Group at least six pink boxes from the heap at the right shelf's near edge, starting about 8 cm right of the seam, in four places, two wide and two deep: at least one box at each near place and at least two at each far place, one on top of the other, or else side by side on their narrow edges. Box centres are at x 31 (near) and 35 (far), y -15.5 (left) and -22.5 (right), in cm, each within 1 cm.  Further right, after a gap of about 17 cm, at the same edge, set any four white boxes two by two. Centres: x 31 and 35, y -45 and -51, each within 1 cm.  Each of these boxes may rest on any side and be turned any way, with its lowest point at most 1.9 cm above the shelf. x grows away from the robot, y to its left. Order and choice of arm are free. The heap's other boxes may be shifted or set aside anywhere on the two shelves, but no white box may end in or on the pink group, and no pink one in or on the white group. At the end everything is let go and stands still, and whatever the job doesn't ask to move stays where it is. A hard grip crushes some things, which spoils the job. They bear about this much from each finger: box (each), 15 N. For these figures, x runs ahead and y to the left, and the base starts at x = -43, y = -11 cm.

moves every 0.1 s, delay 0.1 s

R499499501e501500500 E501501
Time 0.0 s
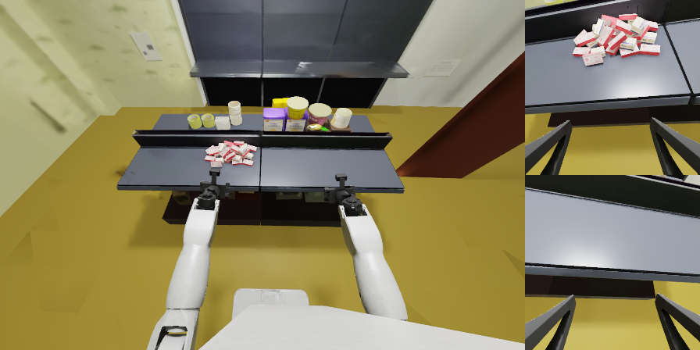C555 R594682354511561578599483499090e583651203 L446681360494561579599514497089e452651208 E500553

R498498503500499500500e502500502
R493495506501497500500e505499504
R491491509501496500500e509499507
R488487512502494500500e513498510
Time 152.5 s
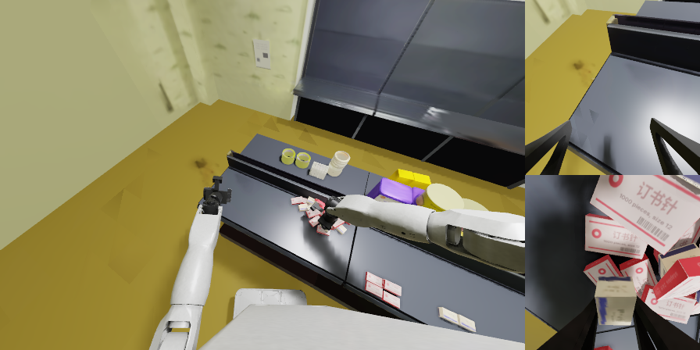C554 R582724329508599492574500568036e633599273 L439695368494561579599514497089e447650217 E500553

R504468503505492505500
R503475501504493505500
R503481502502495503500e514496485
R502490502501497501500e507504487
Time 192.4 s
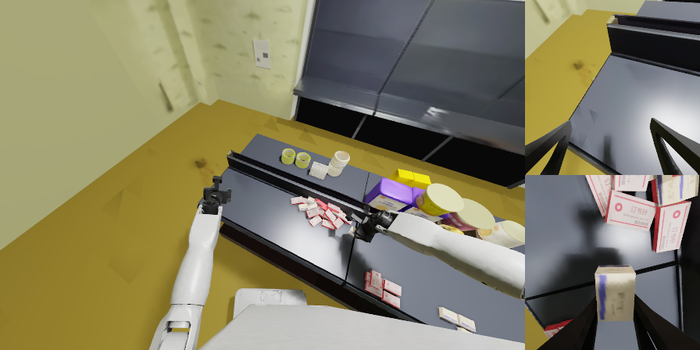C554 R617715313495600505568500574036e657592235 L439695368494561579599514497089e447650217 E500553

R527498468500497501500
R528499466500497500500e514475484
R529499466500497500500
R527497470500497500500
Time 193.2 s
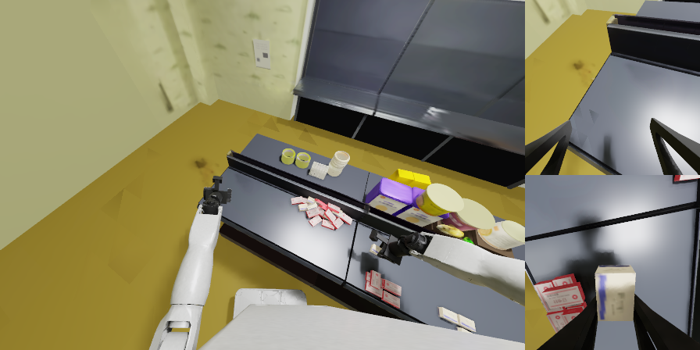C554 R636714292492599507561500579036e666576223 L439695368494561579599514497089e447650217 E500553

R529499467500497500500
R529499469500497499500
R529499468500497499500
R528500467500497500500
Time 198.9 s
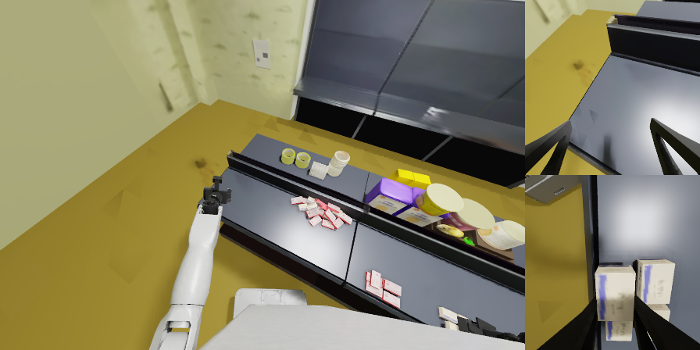C554 R694729222485599507544501590036e667573208 L439695368494561579599514497089e447650217 E500553

R498513504
R498510506501500501500
R500506507
R501503504
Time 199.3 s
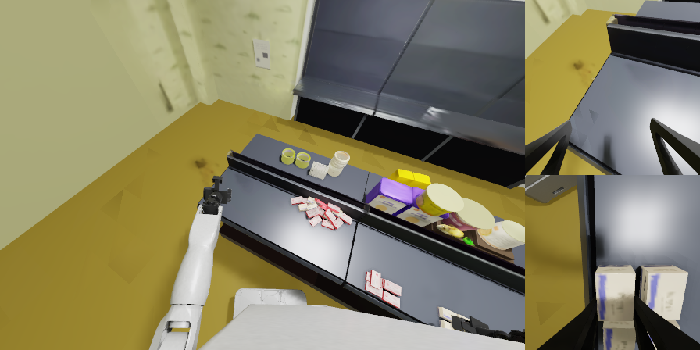C554 R694734223484598507544501590036e666578208 L439695368494561579599514497089e447650217 E500553

R500501502500500500504
R500500502
R499500503
R500499503
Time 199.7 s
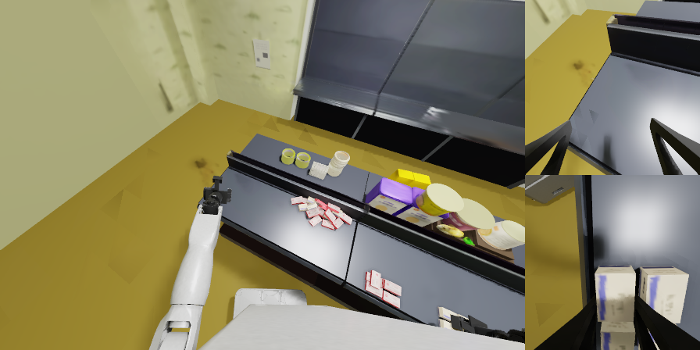C554 R694735223483598507543501590039e665579208 L439695368494561579599514497089e447650217 E500553

R500499502
R500498502
R500497502
R501496501
R501492500
R501489500
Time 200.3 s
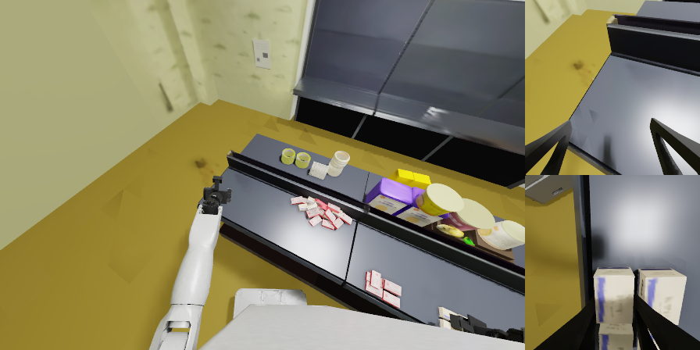C554 R693735224483598507543501590039e665579209 L439695368494561579599514497089e447650217 E500553

R504483500
R505480501
R504476501
R504474501
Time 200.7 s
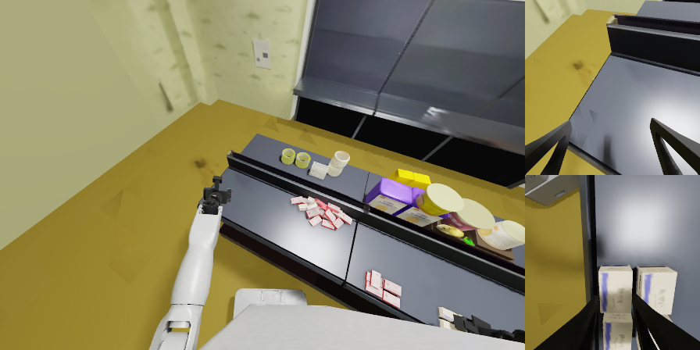C554 R693730224483598507544501590039e667574208 L439695368494561579599514497089e447650217 E500553

R503477501
R504482501
R503490501
R501495501
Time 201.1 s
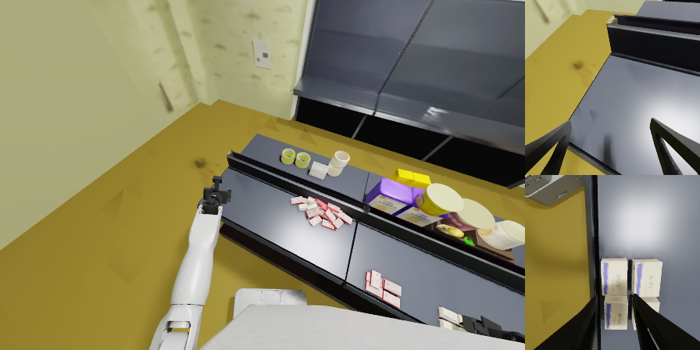C554 R694722224483598507544501590039e669566208 L439695368494561579599514497089e447650217 E500553

R500498501
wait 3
R501498501
hold
hold
R498493501
R496487503
R492473506501500501540
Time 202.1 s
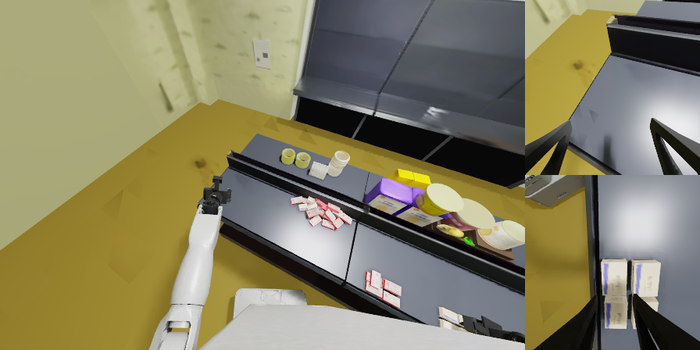C554 R692721224483598507544501590039e669564207 L439695368494561579599514497089e447650217 E500553

R493462508501500501540
R490460511501500501532
R487465514501500501513
R480474517501500501505
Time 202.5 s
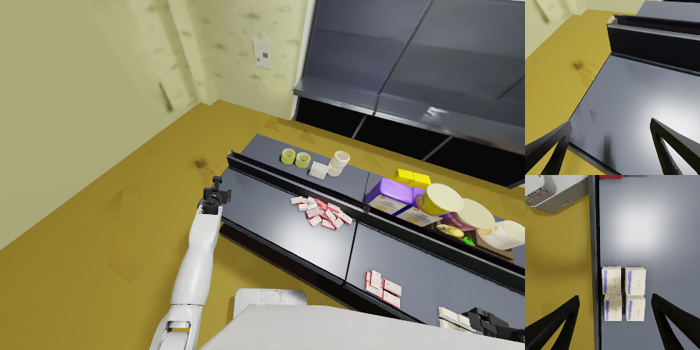C554 R688709228482598509544500590082e671553206 L439695368494561579599514497089e447650217 E500553

R475481517500500502500
R472484517500500503500
R474484518501500503500
R476483517
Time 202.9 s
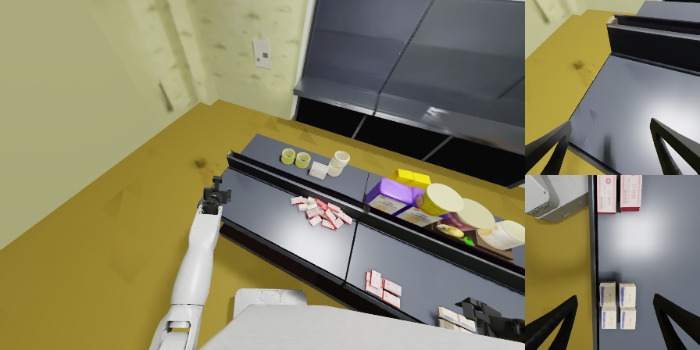C554 R678703236478597510543501590085e671545206 L439695368494561579599514497089e447650217 E500553

R481484515501501501500
R486488511
R488491508
R489492506500500501500
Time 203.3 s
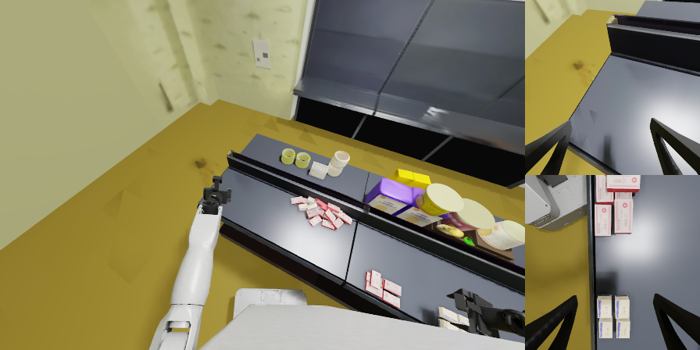C554 R670698242477597511544500590085e671541206 L439695368494561579599514497089e447650217 E500553

R490492506
R493493505
R495494504
R496495503
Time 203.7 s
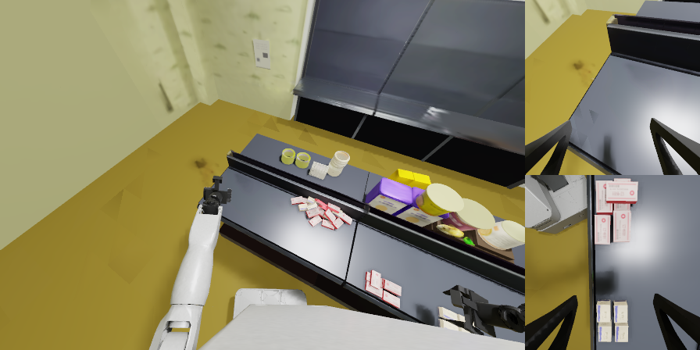C554 R667696244476596512544500590085e671540205 L439695368494561579599514497089e447650217 E500553

R496496502500500501500
R496496502
R495495503
R496495503
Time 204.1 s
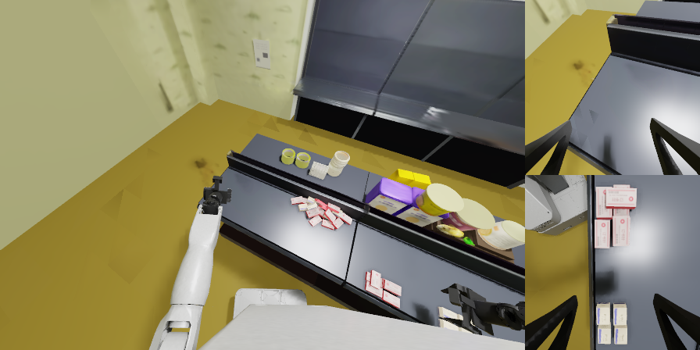C554 R665695246476596512543500590085e671539205 L439695368494561579599514497089e447650217 E500553

R499497500
R501498498
R501498498
R501498498
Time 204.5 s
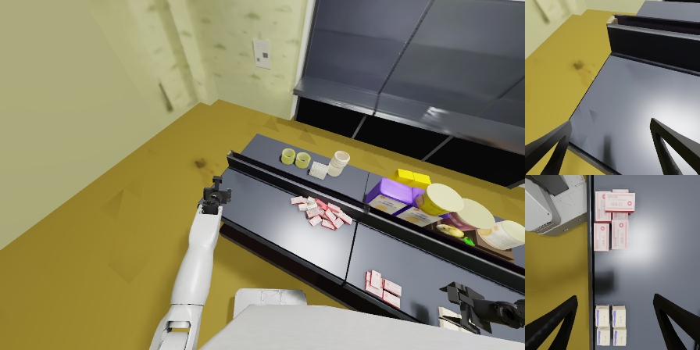C554 R664695247476596512543499590085e671539205 L439695368494561579599514497089e447650217 E500553

R501498498
R500499498
R500499499
hold
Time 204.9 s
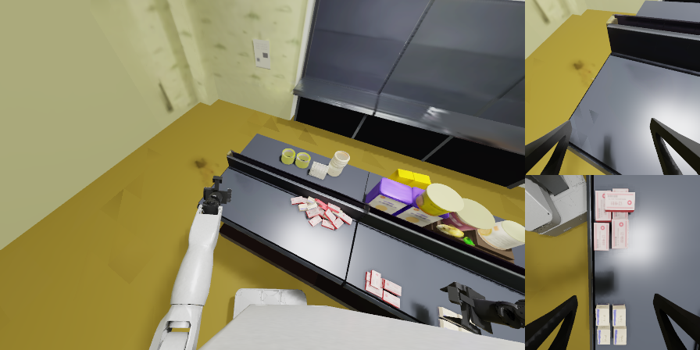C554 R664694246476596512543500590085e671539205 L439695368494561579599514497089e447650217 E500553

hold
hold
hold
hold
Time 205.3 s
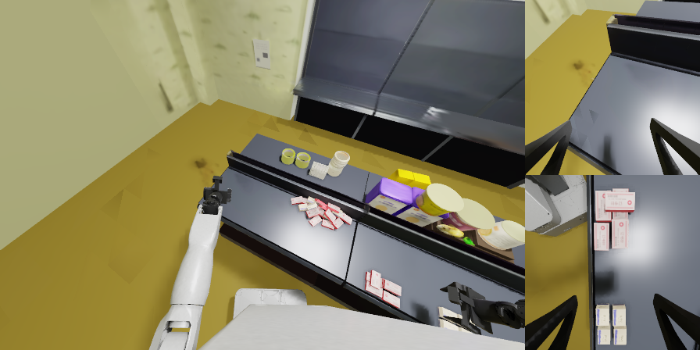C554 R664694246476596512544500590085e671539205 L439695368494561579599514497089e447650217 E500553

hold
hold
hold
hold
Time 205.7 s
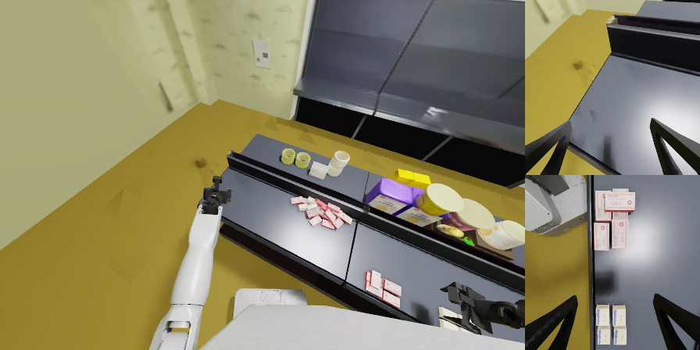C554 R664694246476596512544500590085e671539205 L439695368494561579599514497089e447650217 E500553

done
